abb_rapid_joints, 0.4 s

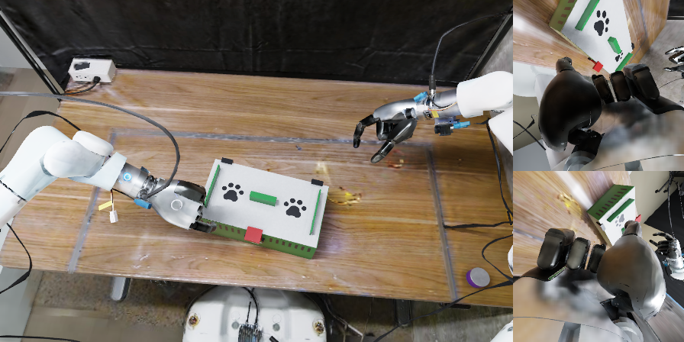R joints 40 -48 -117 -46 56 38 63, 567 -250 275, -60 41 -69, -80 -36 48, 61, tips -34 -126 242, -32 -199 243, -7 -144 142, 13 -146 137, 32 -150 128. L joints -10 72 68 -110 90 -65 47, 406 145 212, 26 -20 -94, -21 -97 15, 57, tips -39 135 234, -40 205 235, -12 153 144, 5 159 133, 24 162 123. Camera 111 -8 1038, 46 2 -89, 5 -100 0
T_ROB_R: MoveAbsJ [40.0,-48.5,-117.5,-45.6,56.1,37.9,63.4], vmax, fine, tool0;
T_ROB_R: g_MoveTo 61.3;
T_ROB_R: Set_thumb [-34.3,-126.3,241.6];
T_ROB_R: Set_index [-31.9,-199.2,242.7];
T_ROB_R: Set_middle [-7.5,-144.2,142.1];
T_ROB_R: Set_ring [12.7,-145.8,137.2];
T_ROB_R: Set_little [32.1,-149.6,127.9];
T_ROB_L: MoveAbsJ [-9.9,71.7,68.0,-109.9,89.7,-64.9,47.1], vmax, fine, tool0;
T_ROB_L: g_MoveTo 57.3;
T_ROB_L: Set_thumb [-39.4,135.2,234.1];
T_ROB_L: Set_index [-39.6,204.5,235.2];
T_ROB_L: Set_middle [-12.3,152.7,144.3];
T_ROB_L: Set_ring [5.3,158.6,133.1];
T_ROB_L: Set_little [24.0,162.3,122.8];

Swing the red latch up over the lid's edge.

T_ROB_R: g_MoveTo 63.5;
T_ROB_R: Set_thumb [-34.2,-126.5,241.6];
T_ROB_R: Set_index [-31.7,-198.5,242.7];
T_ROB_L: MoveAbsJ [-10.3,73.5,68.3,-110.9,90.9,-64.0,48.8], vmax, fine, tool0;
T_ROB_L: g_MoveTo 60.0;
T_ROB_L: Set_thumb [-39.3,135.6,234.1];
T_ROB_L: Set_index [-39.4,204.1,235.2];
